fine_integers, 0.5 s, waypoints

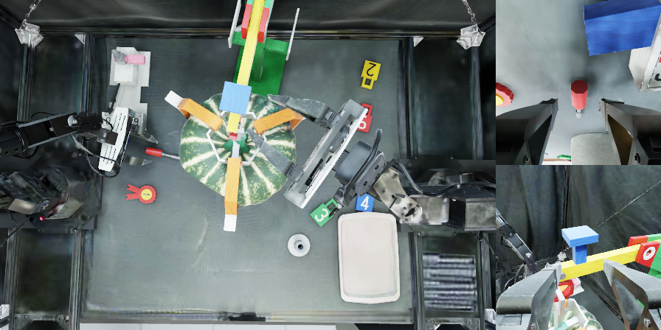R 102 -24 427, 53 85 5, 84 -53 12, 46. L 106 249 30, -12 -46 -88, 98 -22 -1, 45. Camera 0 -2 853, 9 0 -100, 1 -100 0
10193,-2365,42655,-15324,-9688,-17245,4563,10647,24898,2990,21761,17490,-5598,4461

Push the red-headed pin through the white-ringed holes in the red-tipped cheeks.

10178,-2385,42673,-15192,-9818,-17241,4682,10250,24495,1190,21802,17567,-5610,621
